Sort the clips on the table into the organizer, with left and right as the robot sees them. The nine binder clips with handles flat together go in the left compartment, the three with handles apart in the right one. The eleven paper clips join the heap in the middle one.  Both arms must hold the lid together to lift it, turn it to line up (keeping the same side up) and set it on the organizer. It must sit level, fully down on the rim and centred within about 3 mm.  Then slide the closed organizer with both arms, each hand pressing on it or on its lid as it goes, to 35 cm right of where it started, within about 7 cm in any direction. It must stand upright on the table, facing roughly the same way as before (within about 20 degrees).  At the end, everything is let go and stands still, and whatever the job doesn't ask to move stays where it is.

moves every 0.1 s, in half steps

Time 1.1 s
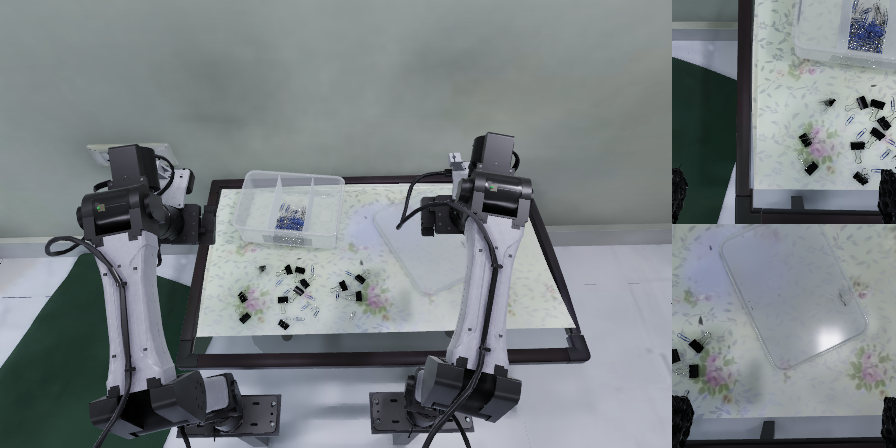C555 R547655364504590543600497496094 L424652358495588548600504502094

L514518501496504502460
L528534501492510506460
L540552502488516507466
L544554504488516509486
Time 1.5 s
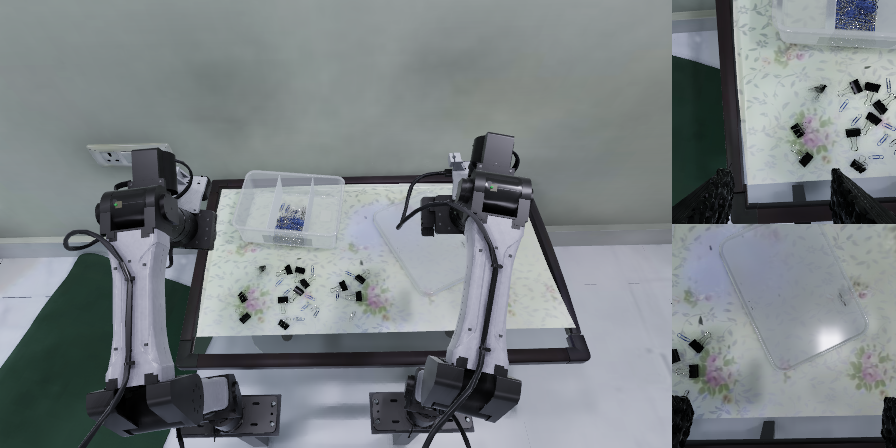C555 R547655364504590543600497496094 L429658358498591542600506493046

L542554504490514510493
L542554506492512510500
L540556506492512510500
L542556508492512510500
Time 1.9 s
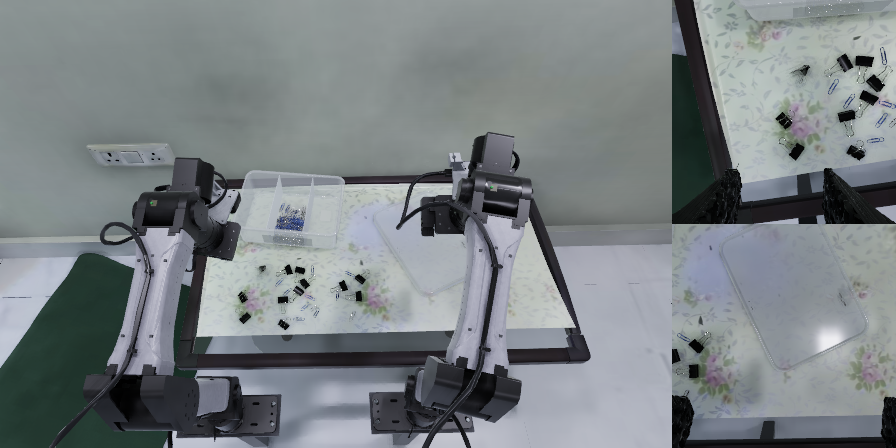C555 R547655364504590543600497496094 L437668358498594534598509481042

L542556510490514510500
L544560510488514507500
L543564512486514507500
L544568510486514507500
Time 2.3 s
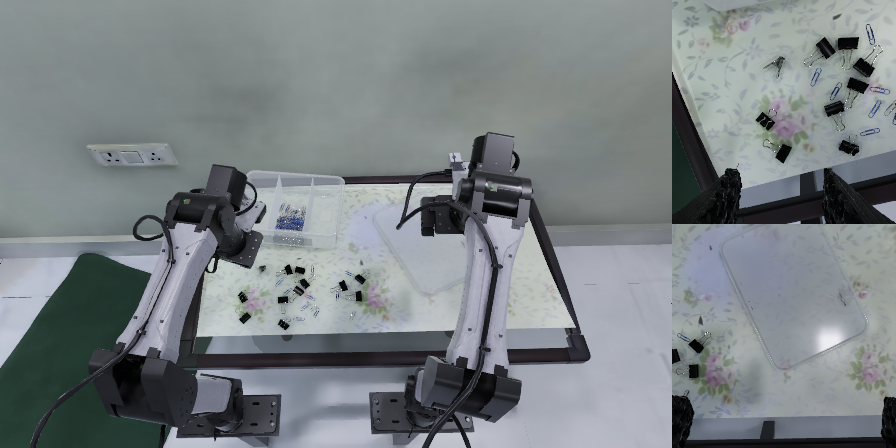C555 R547655364504590543600497496094 L444676358498596528595510471042

L544566508486514507500
L544566508486514507500
L546566506486514505500
L546568506486516505500
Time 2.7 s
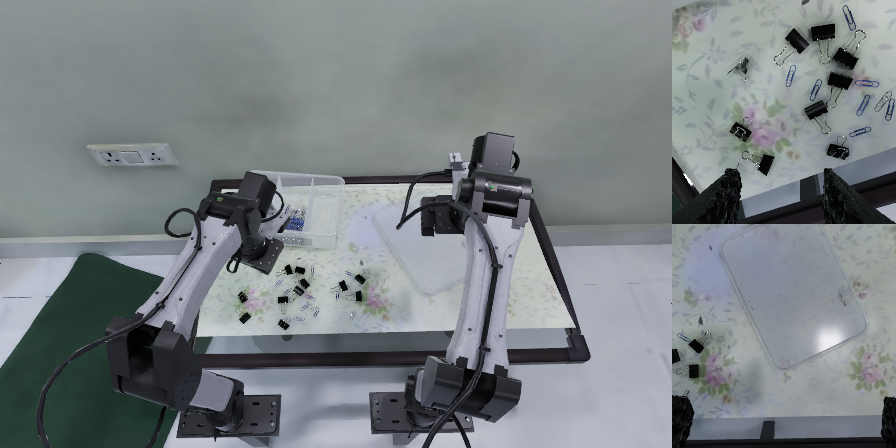C555 R547655364504590543600497496094 L452686360498598520591510460042

L546570504484516505500
L546570504484518503500
L546572502484518503500
L546570500484518501500
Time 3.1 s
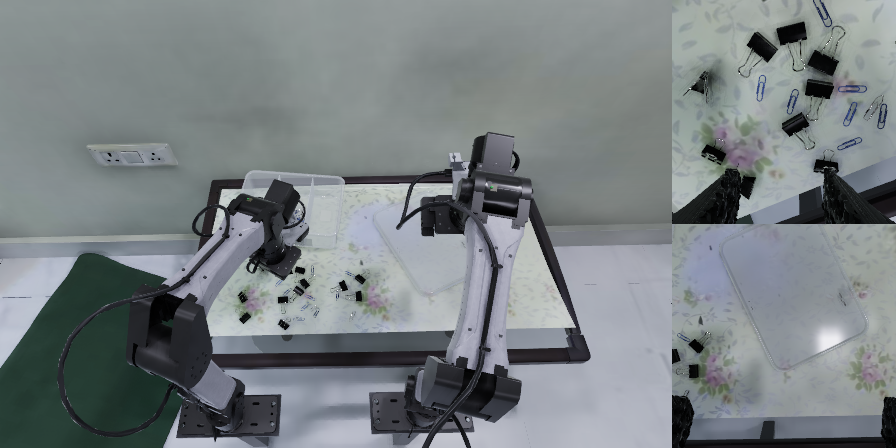C555 R547655364504590543600497496094 L460698361497599512586509451042

L534550498488514501500
L530544497488514499500
L526540493488514499500
L526542491486514499500
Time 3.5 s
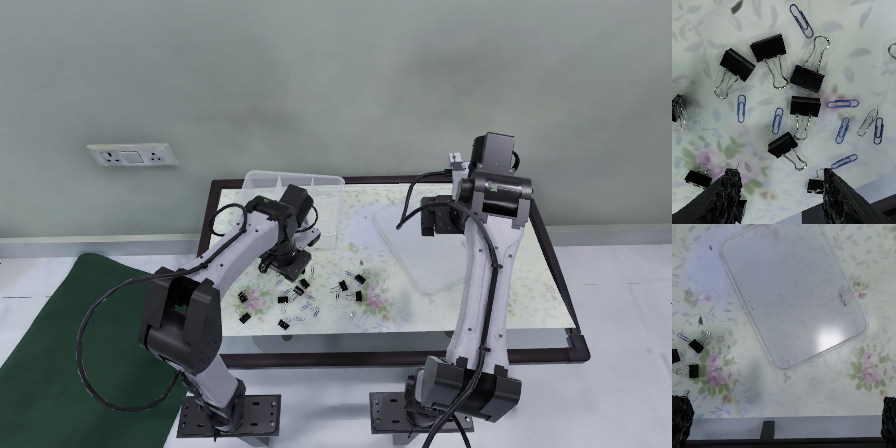C555 R547655364504590543600497496094 L464703363496599510584508446042

L527542487484514499500
L521536487486510497500
L515532487488508497500
L511528484490506498500
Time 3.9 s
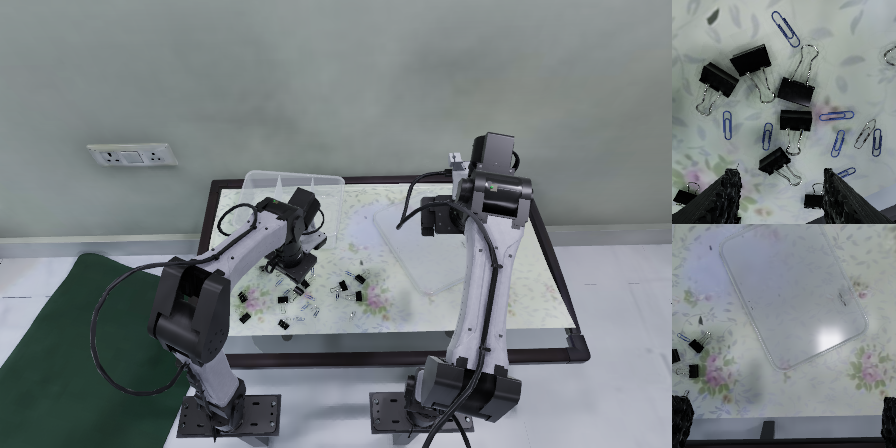C555 R547655364504590543600497496094 L466708364496600507581507442042

L509530482490506498500
L509532482490506498500
L509532482490504498500
L509526484490504498500
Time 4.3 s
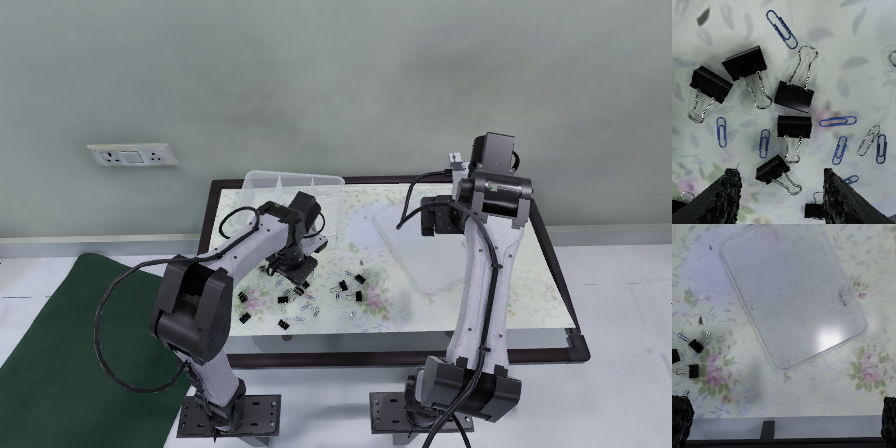C555 R547655364504590543600497496094 L467711363496600507580507441042

L509520484490504498500
L507516484490504498500
L507514482490504498500
L507514480488504497500
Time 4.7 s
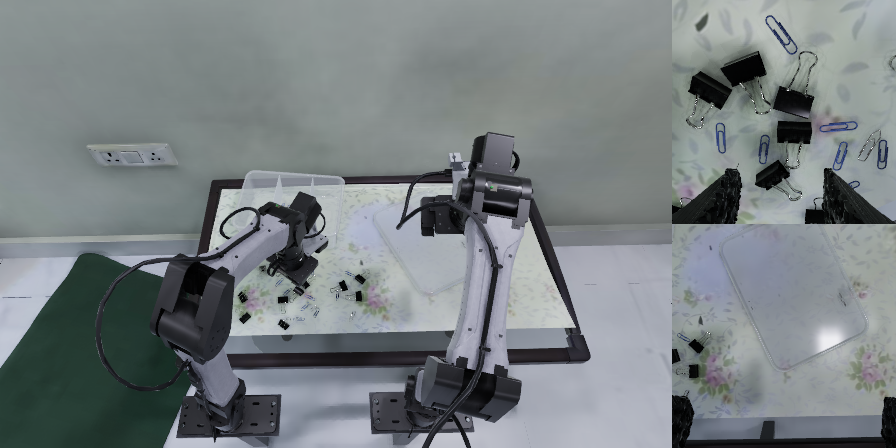C555 R547655364504590543600497496094 L467711364497600507580507441042

L505514480488502497500
L505512482490502500500
L503508486492502500500
L500502490
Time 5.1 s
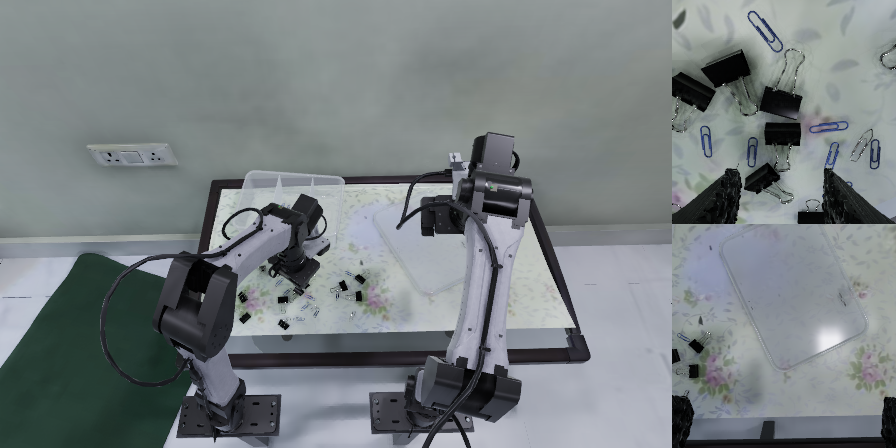C555 R547655364504590543600497496094 L468713363498600504580504440042

L498500492
L496500494
L494500494
L494500494
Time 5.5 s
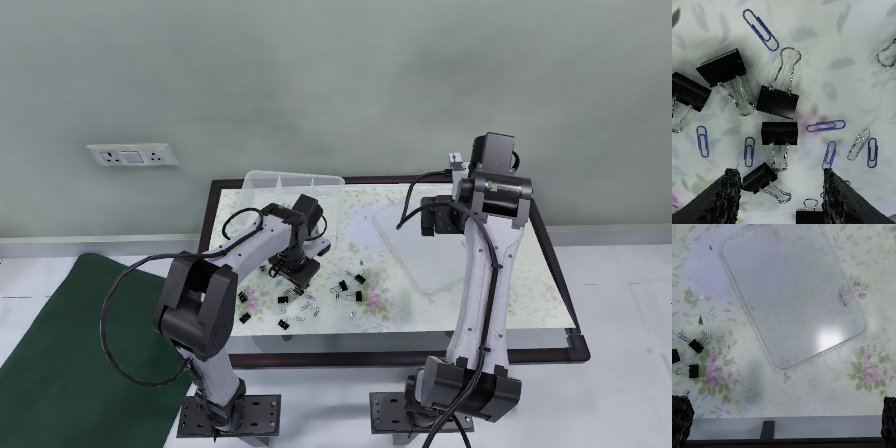C555 R547655364504590543600497496094 L468713362498600503579503439042

L496498496
L496500498
hold
hold
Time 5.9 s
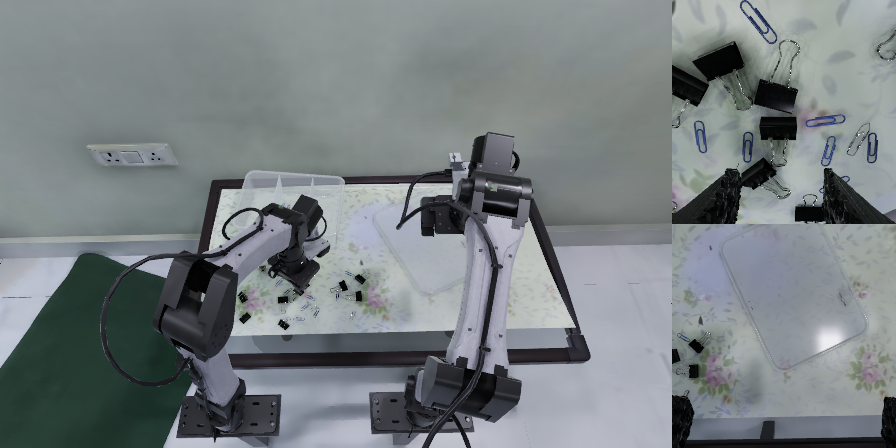C555 R547655364504590543600497496094 L468713362498600502579503439042

hold
L498522502502498500500
L496546502
L496556502
L503554512506498498500
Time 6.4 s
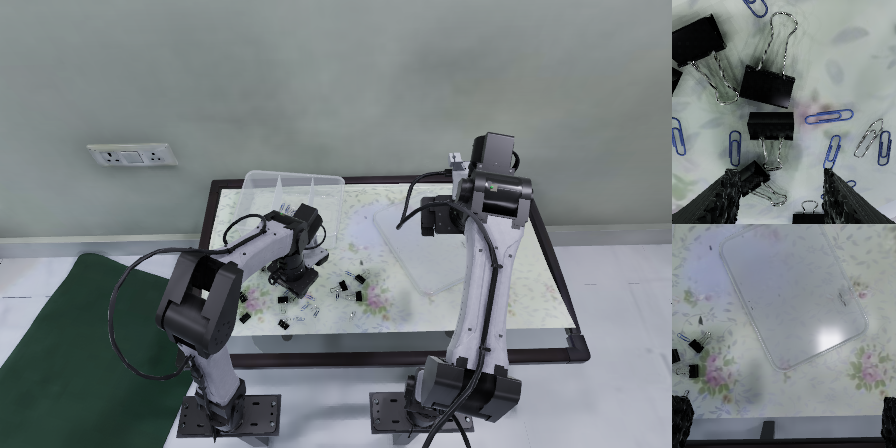C555 R547655364504590543600497496094 L467718359496600498579502439042

L509530522512498497500
L511512527514498495500
L509502526512498495500
L507500522510498496500
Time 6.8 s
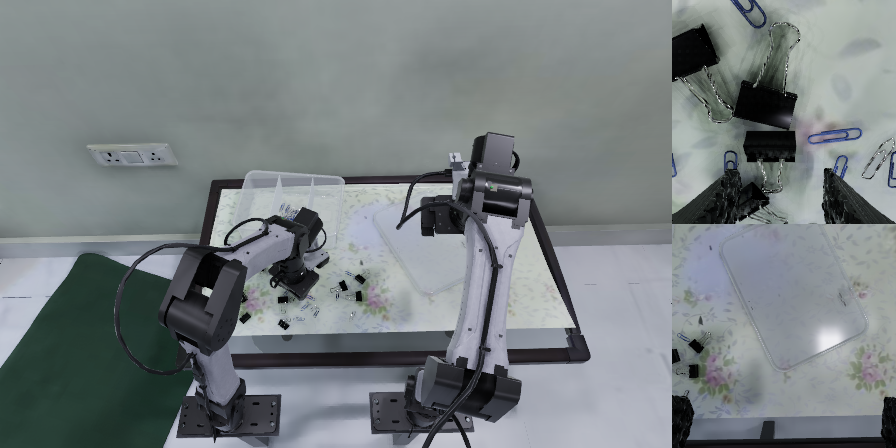C555 R547655364504590543600497496094 L467722359497600499579502439042

L505500518510498496500
L505500518508498498500
L503510514508498498500
L502520510
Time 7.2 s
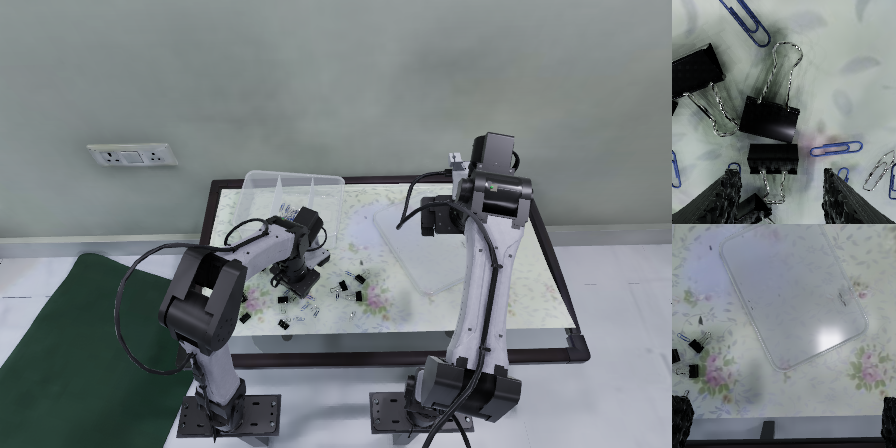C555 R547655364504590543600497496094 L468723361498600502579503439042

L500522506
L498518504
L500510506502498500495
L498504504502498502495
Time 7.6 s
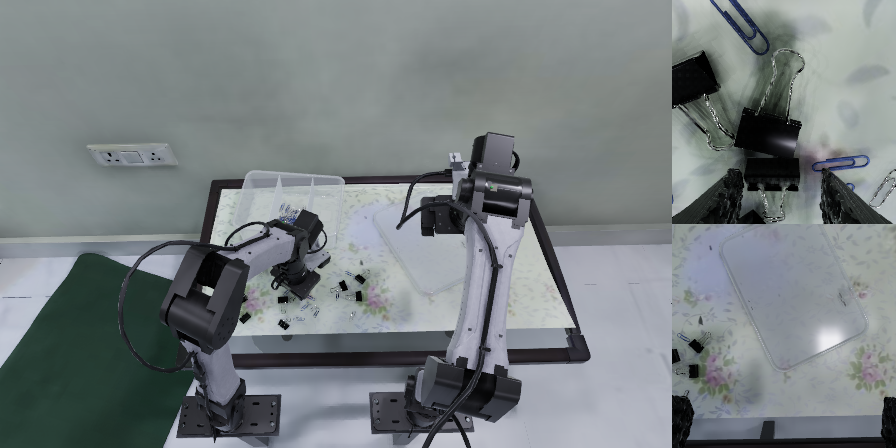C555 R547655364504590543600497496094 L468725361499600503579503439039

L498504502500498502494
L498504502500498502494
L498504502500498502494
L498502502500498502494
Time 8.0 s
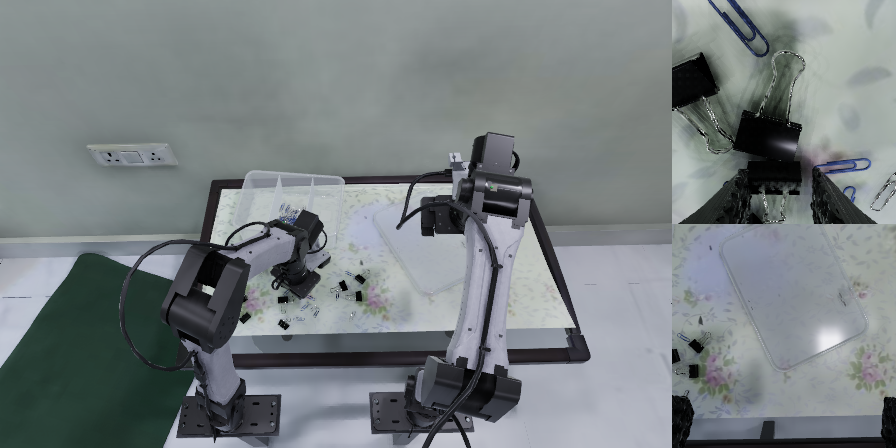C555 R547655364504590543600497496094 L468725361498600503579503439030

L498500502500498502494
L498500502500498502494
L498500502502500500494
L498498502502500500494
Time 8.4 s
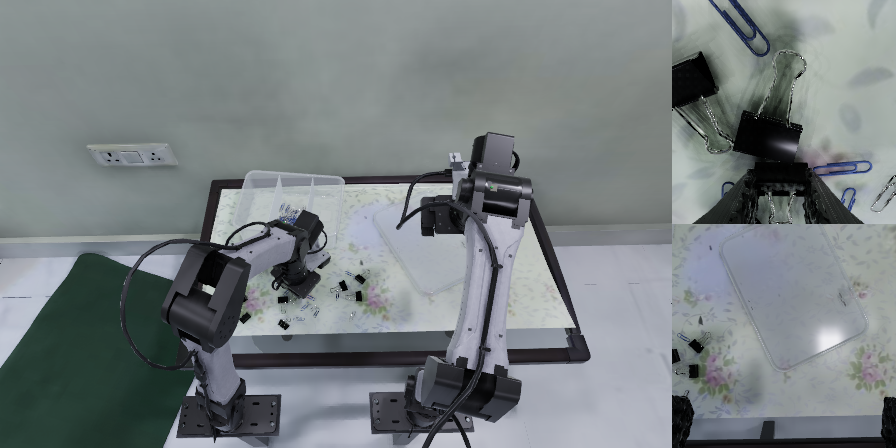C555 R547655364504590543600497496094 L468726361498600503580503440024

L498498502502500500494
L500498502500500500495
L500498502500500500495
L500484502500500500507
L500470502
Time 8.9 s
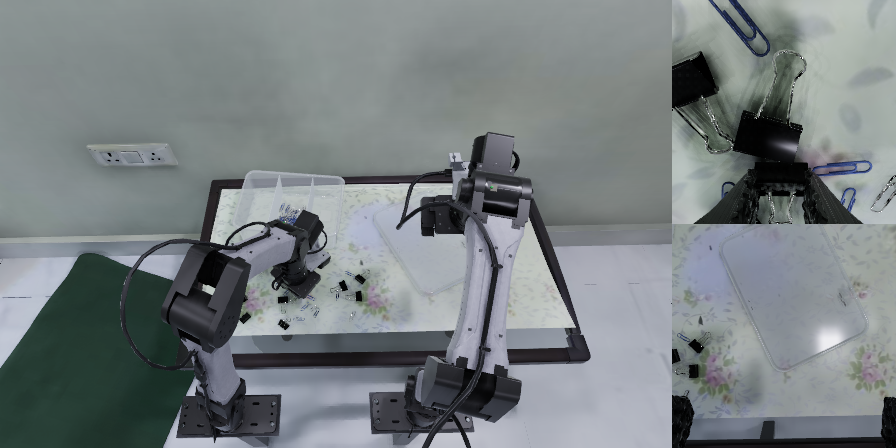C555 R547655364504590543600497496094 L468726361498600503580503440024

L500434502
L500400502
L500408500
L496432492
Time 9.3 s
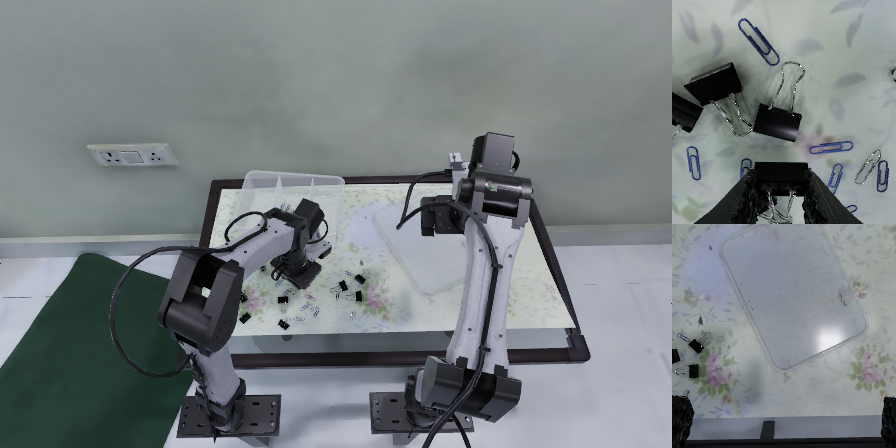C555 R547655364504590543600497496094 L469717363499600504580503440024

L493462484
L493476484
L496478490
L496478494
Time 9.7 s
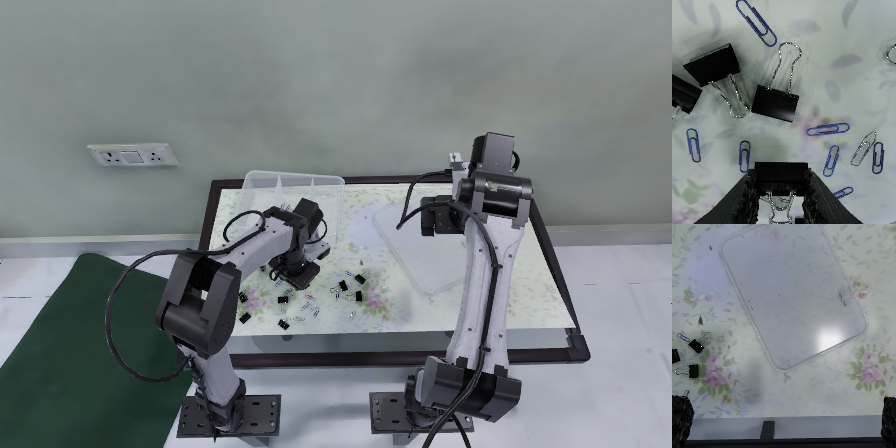C555 R547655364504590543600497496094 L468716361498600502580503440024

L498478498
L500480502
L502486502
L500494502
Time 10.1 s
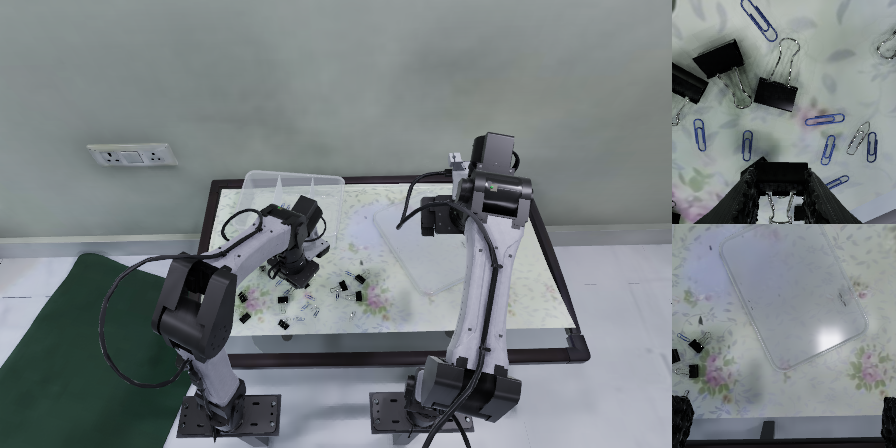C555 R547655364504590543600497496094 L468713361498600503580503440024

hold
hold
hold
hold
R486518495496504502460 L489488514504496500500
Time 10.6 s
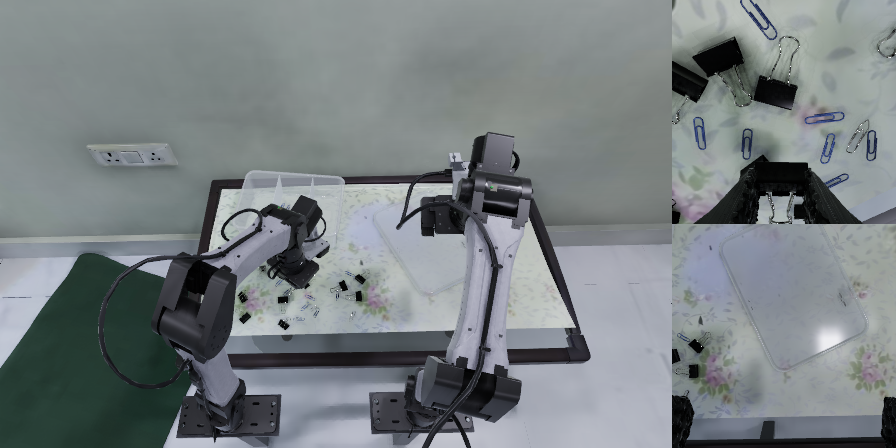C555 R547656364504590543600498496085 L468713361498600503580503440024

R473534489492506504460 L477474525506490500500
R459552484488510505460 L460466540506486498500
R453550480490516506471 L448464548508484498500
R455546478494520504480 L444468549506484500500
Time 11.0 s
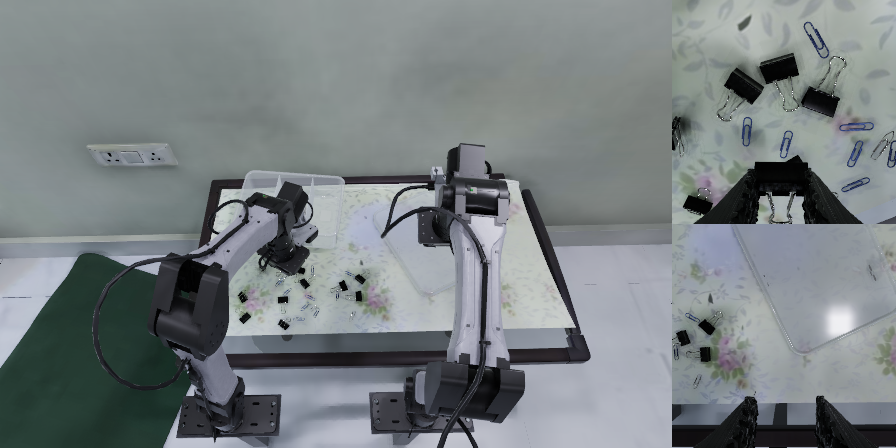C555 R539666361501595533600500495029 L462707368499600507586504448024

R457544480496524504495 L444472547506486500500
R459546480494526504500 L448476550504488500500
R459548484494526504500 L448484552502488500500
R459550484494526504500 L449490554500490500500
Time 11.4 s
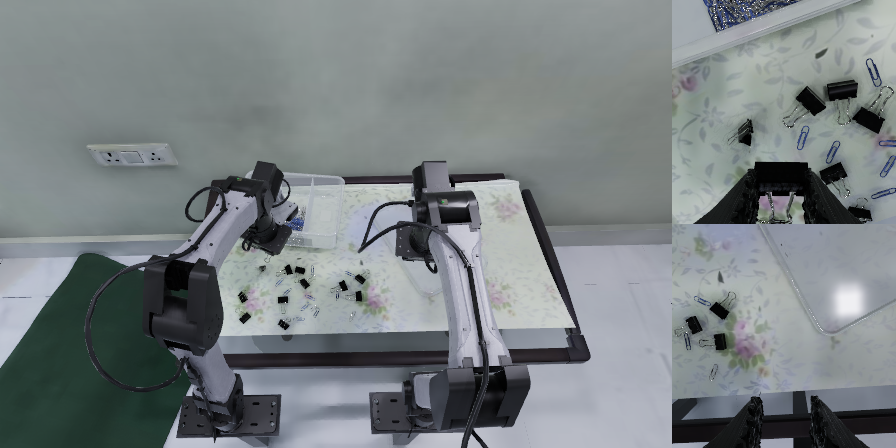C555 R531676358501597525599502489026 L453700377500599514591506458024

R459550482494526504500 L453498556498490500500
R457548482494528504500 L455500556498490500500
R457548482494528504500 L457500558498488500500
R457550484492528504500 L461502562498488498500
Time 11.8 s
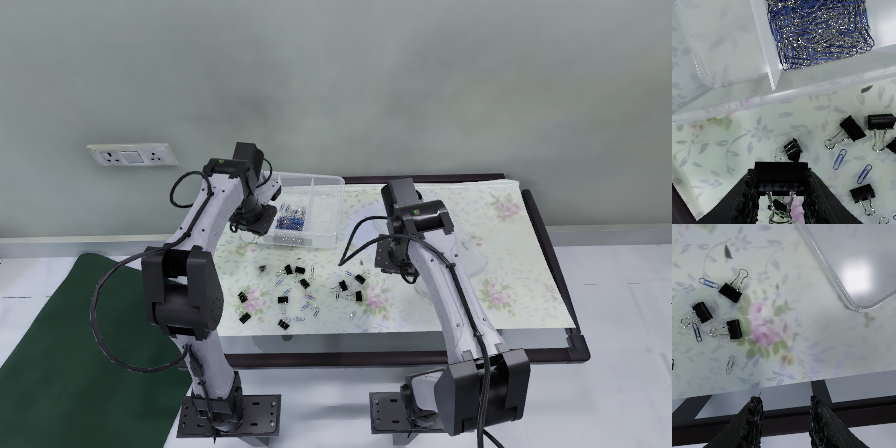C555 R523684355501598518598502482026 L446696386499598518594507466024

R459554484492526504500 L463504564498488498500
R459558484490526502500 L469508569498486496500
R457564484486526501500 L473514569498486496500
R455566486486526501500 L481528571498484494500
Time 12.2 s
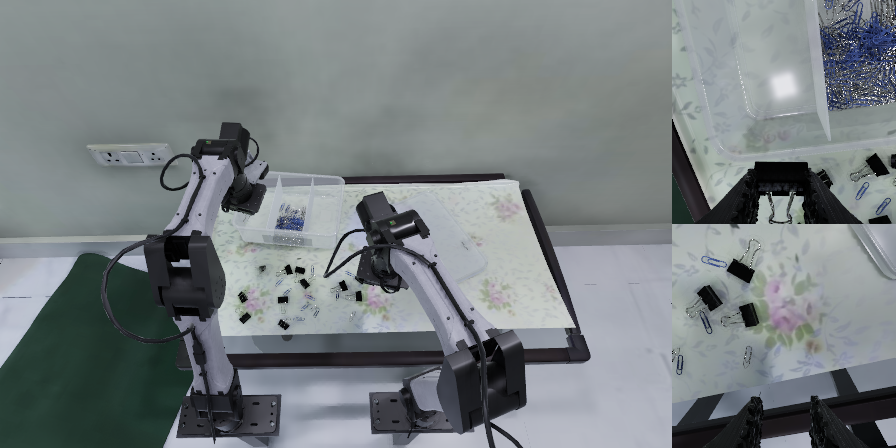C555 R515694351501599511596503472026 L439691399498597522596508474024

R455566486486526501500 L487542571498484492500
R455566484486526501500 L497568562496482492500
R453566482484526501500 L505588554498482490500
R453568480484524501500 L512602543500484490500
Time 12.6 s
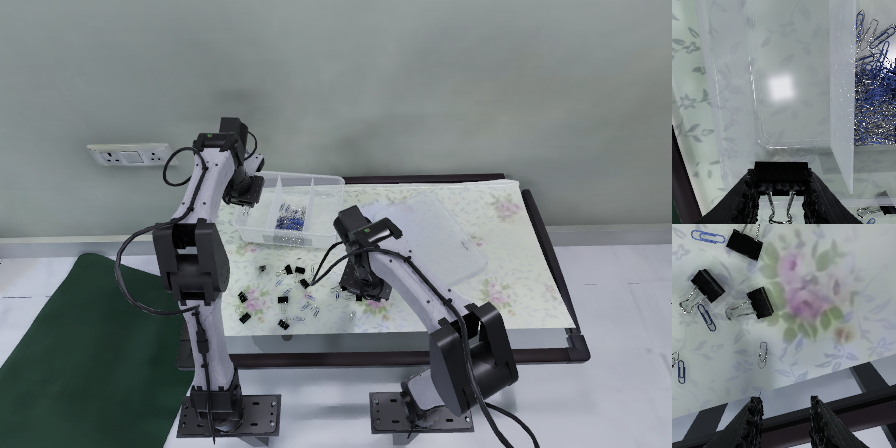C555 R507705349502600504593500464026 L437697407497598522598507483024

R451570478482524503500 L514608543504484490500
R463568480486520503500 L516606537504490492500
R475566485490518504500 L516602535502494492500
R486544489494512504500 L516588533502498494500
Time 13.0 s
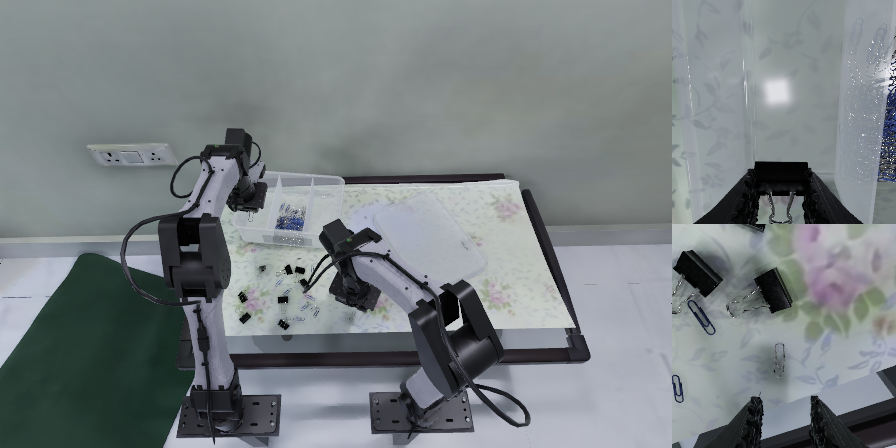C555 R502715348502600499590498457026 L437706409497597522599505488024

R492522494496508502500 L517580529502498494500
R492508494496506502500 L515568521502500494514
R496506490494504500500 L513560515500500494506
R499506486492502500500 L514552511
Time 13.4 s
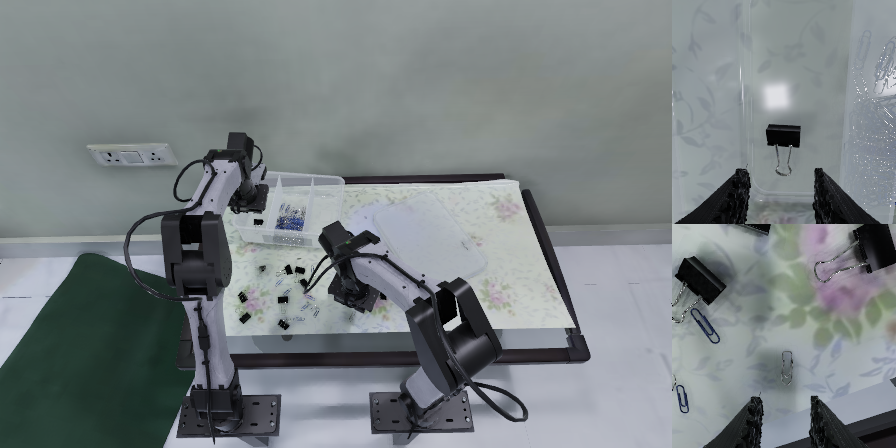C555 R502716349501600500589499455026 L437710411497597524599505490032

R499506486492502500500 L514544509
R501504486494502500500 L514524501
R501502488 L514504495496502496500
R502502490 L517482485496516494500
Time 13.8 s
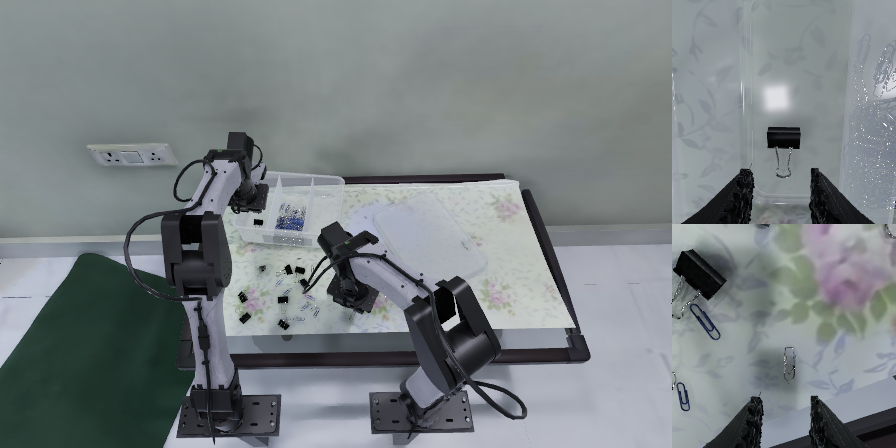C555 R501717348500600499589500454026 L437710411497597524599505489030

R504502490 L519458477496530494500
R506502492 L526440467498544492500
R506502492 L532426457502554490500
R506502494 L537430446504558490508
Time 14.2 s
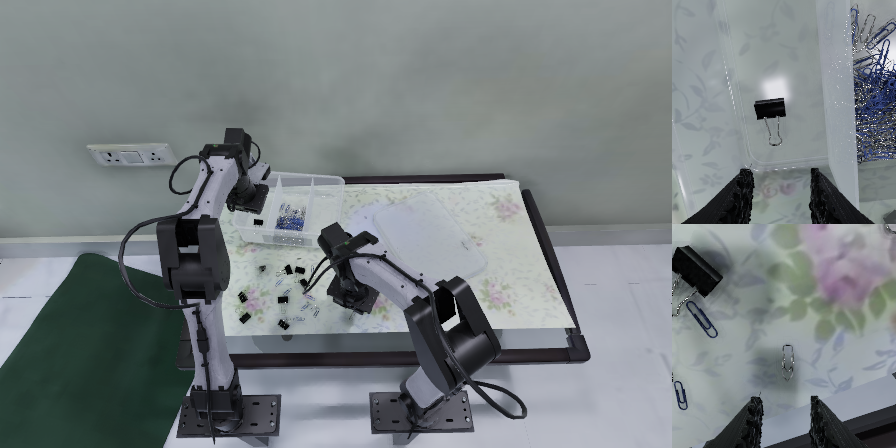C555 R501717348500600498589499454026 L439704407501598521597504476030

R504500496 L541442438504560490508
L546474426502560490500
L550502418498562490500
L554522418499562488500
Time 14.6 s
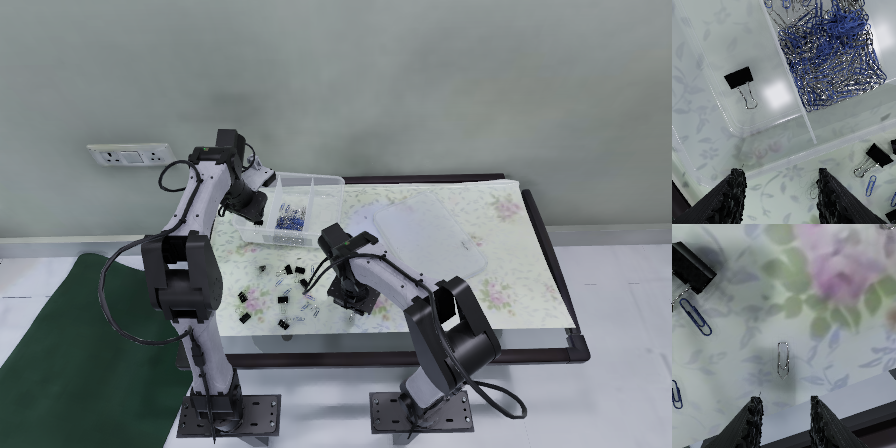C555 R501717347501600497589498454026 L442695396510597522587503450037

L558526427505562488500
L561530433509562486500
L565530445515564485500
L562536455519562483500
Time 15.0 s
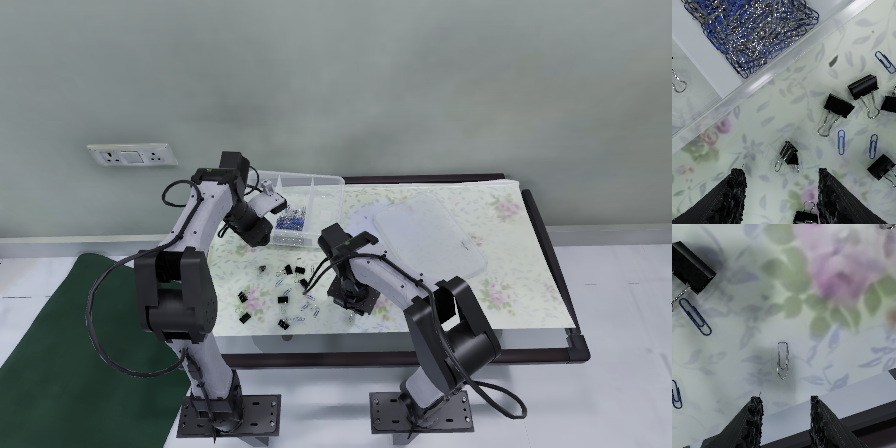C555 R501717347501600497589498454026 L447700383518597516571499429037

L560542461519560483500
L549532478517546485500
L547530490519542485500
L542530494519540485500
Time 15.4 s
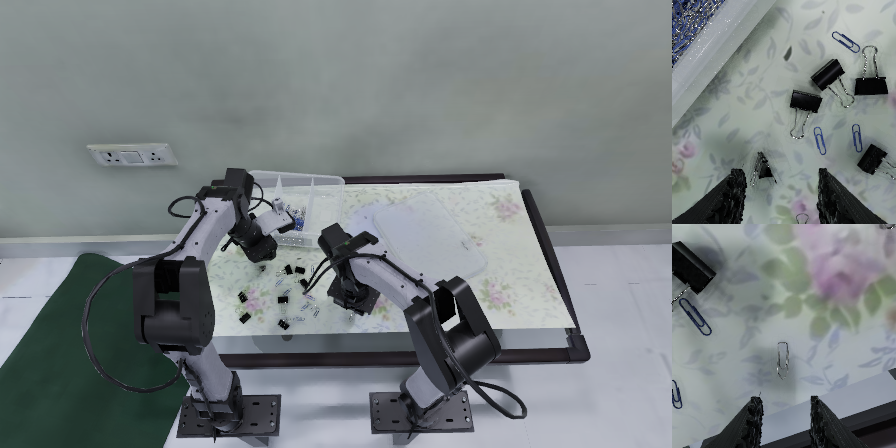C555 R501717347501600497589498454026 L450705377524596516555500416037

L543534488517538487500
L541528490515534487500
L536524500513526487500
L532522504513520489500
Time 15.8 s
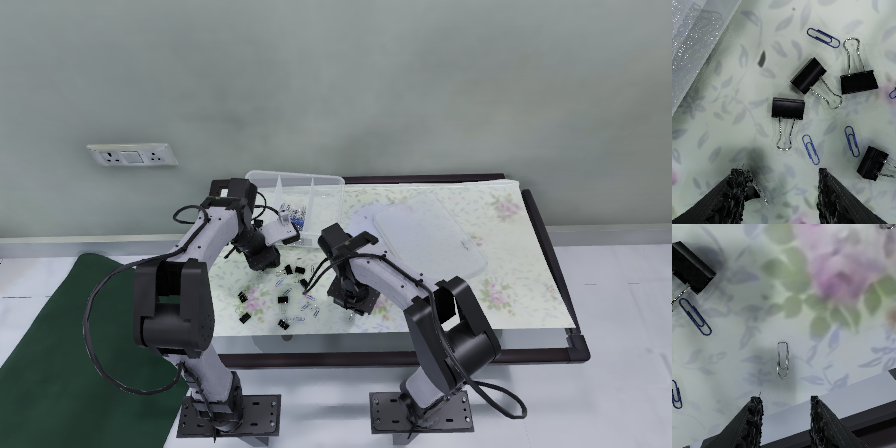C555 R501717347501600497589498454026 L452709375528595516545502411037

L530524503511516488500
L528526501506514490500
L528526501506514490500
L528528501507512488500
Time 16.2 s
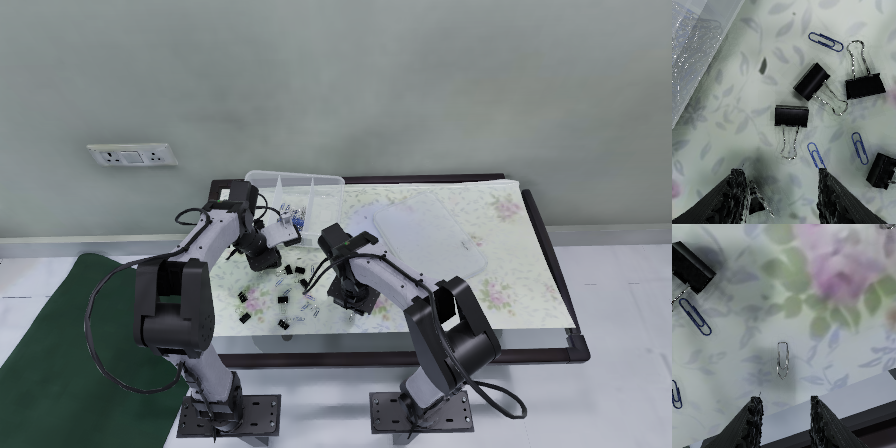C555 R501717347501600497589498454026 L453711376529594518542504409037

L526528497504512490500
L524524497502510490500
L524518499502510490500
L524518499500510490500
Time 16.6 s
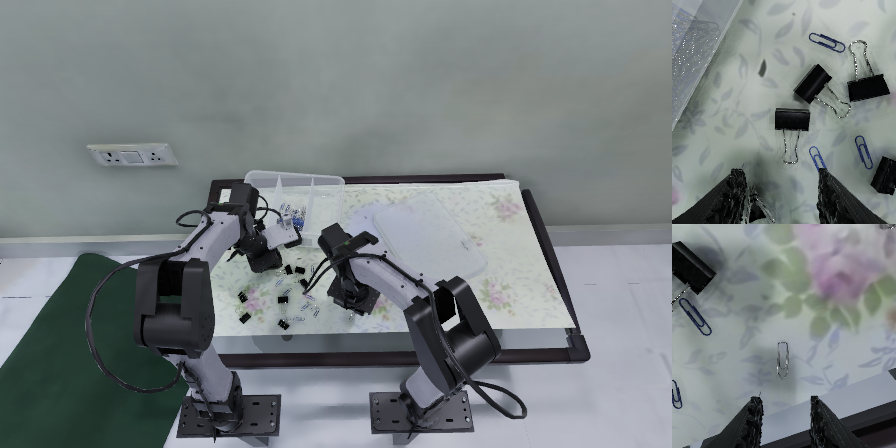C555 R501717347501600497589498454026 L453712376529594519541505409037

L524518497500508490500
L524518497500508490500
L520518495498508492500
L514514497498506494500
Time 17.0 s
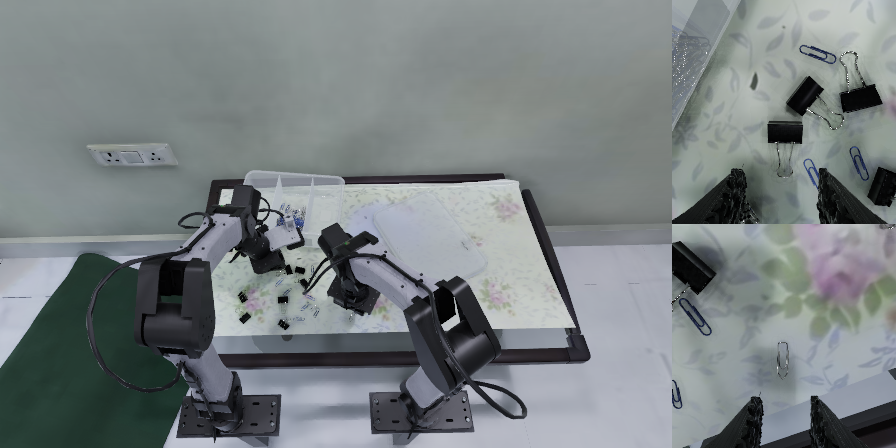C555 R501717347501600497589498454026 L456713376533593519538505408037

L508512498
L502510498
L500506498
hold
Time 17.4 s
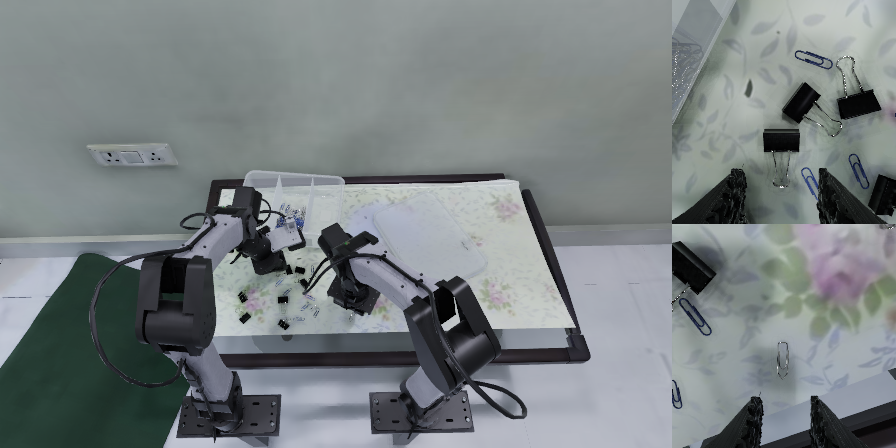C555 R501717347501600497589498454026 L456715376534592518537504407037

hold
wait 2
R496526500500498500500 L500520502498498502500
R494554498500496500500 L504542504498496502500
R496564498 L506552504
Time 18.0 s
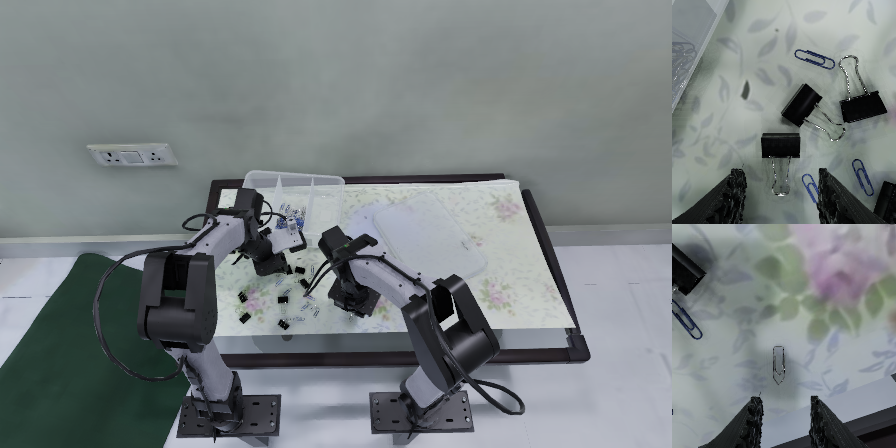C555 R502721346502600495589496454026 L457718376534592516537503407037

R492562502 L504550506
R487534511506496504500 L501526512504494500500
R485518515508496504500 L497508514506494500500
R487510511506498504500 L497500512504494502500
